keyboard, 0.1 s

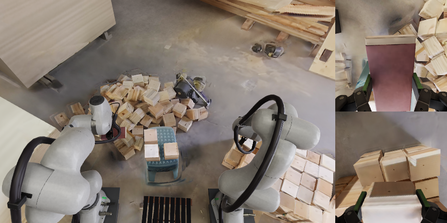R 552 1251 583, 0 100 -1, 66 1 75, 89. L -310 1080 538, 0 100 0, -11 0 99, 71. Camera 1244, 2 84 54, 100 -2 0

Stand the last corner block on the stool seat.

R> a14 r3 w2 e2 x40 L> x40
